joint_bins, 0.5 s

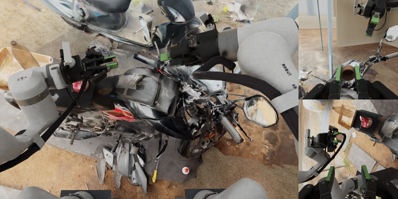R joints 43 -30 -31 -124 43 116 -7, 458 -77 1358, 12 84 -53, 21 -55 -81, 57. L joints -26 -19 30 -140 -90 105 123, 496 111 1288, 27 -96 2, -96 -27 6, 28. Camera 72 1 1928, 40 -3 -92, -1 -100 2

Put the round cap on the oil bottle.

144 141 129 128 152 134 125 159 126 139 145 125 122 83 151 0
